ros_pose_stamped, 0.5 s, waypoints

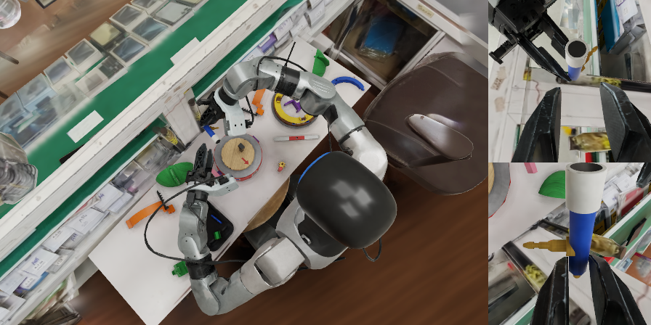R 355 41 209, 15 62 -77, 21 74 64, 13. L 298 87 214, 64 -76 -12, -24 -4 -97, 27. Camera 82 155 919, 18 -16 -97, -67 -74 0
right_pose: {position: {x: 0.3550, y: 0.0415, z: 0.2091}, orientation: {x: 0.127, y: 0.932, z: 0.337, w: 0.035}}
right_gripper: {position: 0.0134}
left_pose: {position: {x: 0.2977, y: 0.0868, z: 0.2138}, orientation: {x: -0.331, y: 0.673, z: -0.642, w: 0.158}}
left_gripper: {position: 0.0268}

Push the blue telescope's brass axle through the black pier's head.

right_pose: {position: {x: 0.3549, y: 0.0415, z: 0.2090}, orientation: {x: 0.127, y: 0.932, z: 0.337, w: 0.035}}
right_gripper: {position: 0.0000}
left_pose: {position: {x: 0.3205, y: 0.0537, z: 0.2133}, orientation: {x: -0.327, y: 0.671, z: -0.647, w: 0.155}}
left_gripper: {position: 0.0264}
